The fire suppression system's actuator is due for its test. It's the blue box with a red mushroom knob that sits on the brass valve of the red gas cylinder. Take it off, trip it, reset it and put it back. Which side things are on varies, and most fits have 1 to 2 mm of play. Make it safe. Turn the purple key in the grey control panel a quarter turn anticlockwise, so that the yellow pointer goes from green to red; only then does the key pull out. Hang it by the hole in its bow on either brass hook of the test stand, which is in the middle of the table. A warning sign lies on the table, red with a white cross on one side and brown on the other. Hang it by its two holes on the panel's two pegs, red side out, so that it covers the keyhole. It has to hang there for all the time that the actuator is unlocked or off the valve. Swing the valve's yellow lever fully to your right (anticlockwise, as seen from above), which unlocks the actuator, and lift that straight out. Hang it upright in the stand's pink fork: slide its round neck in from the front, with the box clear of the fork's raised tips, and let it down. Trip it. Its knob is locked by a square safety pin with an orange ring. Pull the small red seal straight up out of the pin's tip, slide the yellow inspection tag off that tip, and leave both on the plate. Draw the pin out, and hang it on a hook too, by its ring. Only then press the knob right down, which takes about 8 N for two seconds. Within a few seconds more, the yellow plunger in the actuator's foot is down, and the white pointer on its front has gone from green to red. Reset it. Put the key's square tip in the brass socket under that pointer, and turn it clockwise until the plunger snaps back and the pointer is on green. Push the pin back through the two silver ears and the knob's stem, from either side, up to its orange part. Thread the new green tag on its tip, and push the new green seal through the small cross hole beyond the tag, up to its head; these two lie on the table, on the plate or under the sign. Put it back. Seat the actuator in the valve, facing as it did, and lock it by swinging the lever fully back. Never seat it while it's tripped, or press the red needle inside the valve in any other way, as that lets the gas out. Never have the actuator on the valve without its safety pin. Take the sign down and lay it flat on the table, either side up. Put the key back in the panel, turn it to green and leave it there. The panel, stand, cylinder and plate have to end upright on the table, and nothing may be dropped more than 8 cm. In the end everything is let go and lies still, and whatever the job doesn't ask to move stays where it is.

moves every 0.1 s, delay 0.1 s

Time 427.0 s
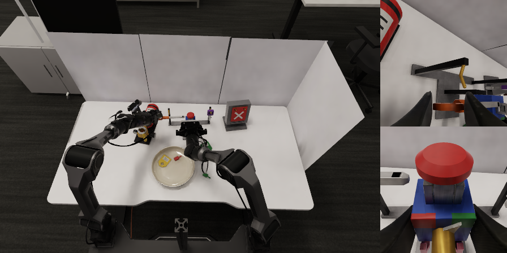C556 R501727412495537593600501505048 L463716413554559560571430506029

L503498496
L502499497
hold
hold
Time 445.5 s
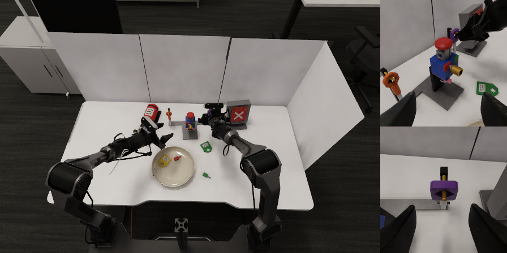C556 R527719417495564577600503505051 L475706387572537559562502422061

L493500485500506497500
L497501492
L497502495
L497503496
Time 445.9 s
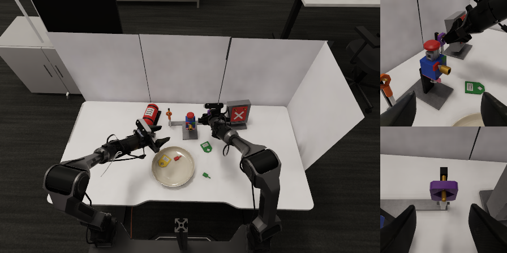C556 R527719417495564577600503505051 L473705383578533553556501417061

L497504496
L498503497
L498501498
hold
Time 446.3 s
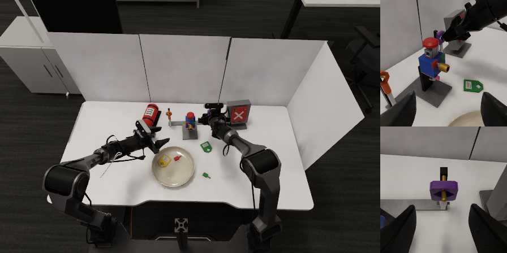C556 R527719417495564577600503505051 L473705382578533553556500417061

hold
hold
hold
R501503507
R501506513
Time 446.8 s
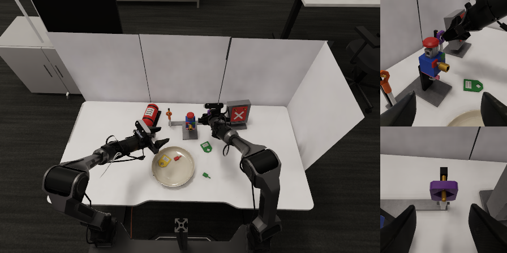C556 R527719418495564577600503505051 L473705382578533553556500417061

R501509517501500499500
R502510517
R501507513
R501505511
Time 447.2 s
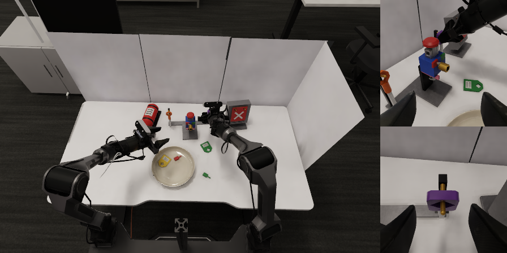C556 R527722422496563577600501504051 L472705382578533553556500417061

R501504509
R501504509
R501504507500501500500
R500504507
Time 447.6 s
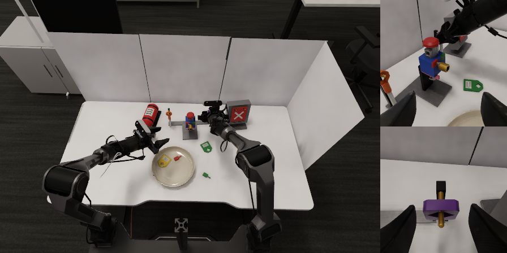C556 R527724425497563577600501504051 L472705382578533553556500417061

R500504507
R500505507
R500503505
R501502503
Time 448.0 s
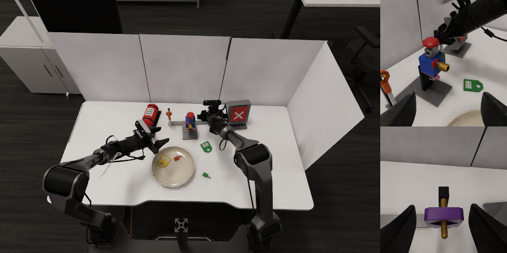C556 R526725427497563578600501504051 L472705382578533553556500417061

R502500501
hold
hold
hold
hold
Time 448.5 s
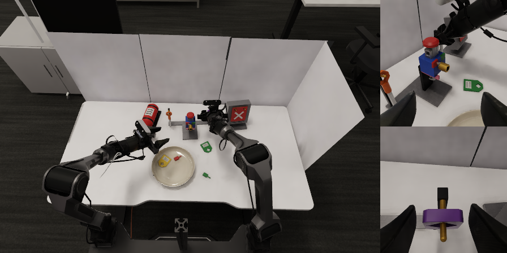C556 R527725428497563578600501503051 L472705382578533553556500417061

hold
R500500500500500500473
R499500500500500500473
R499500500500500500485
